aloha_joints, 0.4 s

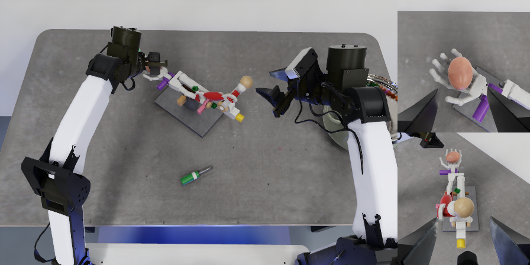R joints 6 91 107 -57 -37 -29, 399 -162 357, 52 64 -56, 78 -63 1, 53. L joints -18 119 123 -49 -4 -13, 544 148 241, 67 -14 -73, -8 -99 11, 50. Camera -1 4 928, 43 -2 -90, 0 -100 2
[-0.306, 2.075, 2.148, -0.847, -0.073, -0.226, 0.57, 0.109, 1.587, 1.867, -0.987, -0.639, -0.514, 0.61]

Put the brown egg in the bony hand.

done
